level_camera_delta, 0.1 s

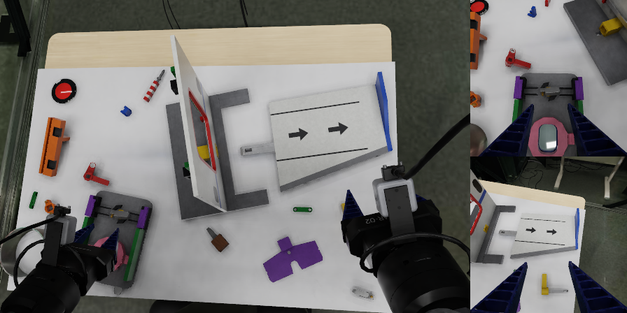R 119 655 85, -17 67 73, 97 0 23, 60. L -354 777 33, 11 76 64, 98 0 -18, 50. Camera 856, -13 97 21, 99 13 0

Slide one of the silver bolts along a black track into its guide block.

R500500500500500500501 L500515506501500500499
